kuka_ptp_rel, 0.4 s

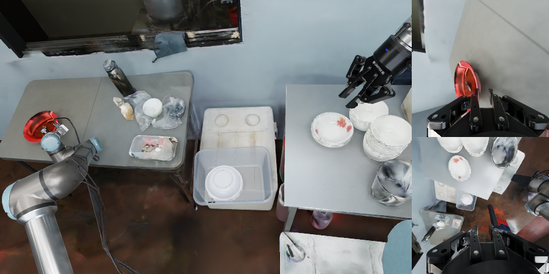R joints 79 -83 62 -53 -62 -123, 491 -233 470, -17 51 -85, -95 -31 0, 32. L joints 122 -16 57 -180 -75 -106, 721 1077 -59, 49 60 -63, -35 -52 -78, 29. Camera -7 -6 1072, 53 18 -83, 9 -98 -16

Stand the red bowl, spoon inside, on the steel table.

R: GRIP(31.7)
L: PTP_REL {A1 -0.56, A2 0.22, A3 -1.32, A4 2.08, A5 1.85, A6 -2.42}
L: GRIP(29.7)
